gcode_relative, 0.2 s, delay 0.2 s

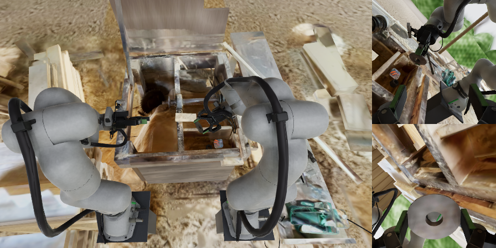R 391 -103 247, -22 79 -57, -46 -60 -65, 78. L 378 158 350, 5 -100 -2, -64 -5 77, 91. Camera -158 -31 1224, 50 0 -86, -1 -100 -1

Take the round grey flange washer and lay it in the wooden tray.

T1 G91 G1 X0.0 Y0.1 Z-16.6 A-6.9 B-3.1 C3.5 S38.1
T2 G91 G1 X0.8 Y0.2 Z0.6
